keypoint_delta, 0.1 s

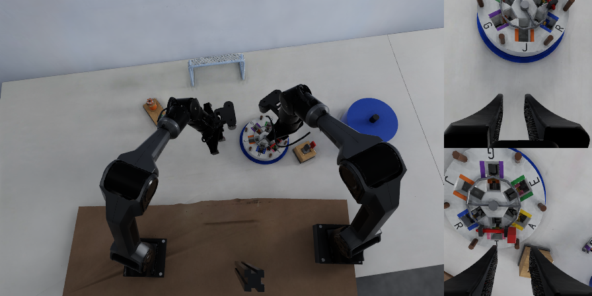R 186 884 357, 1 100 0, 78 0 62, 33. L -13 908 360, 39 92 6, 14 0 -99, 24. Camera 991, -1 95 33, 100 1 0

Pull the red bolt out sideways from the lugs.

R499511499501500502495501495 L500500500499500505501500496
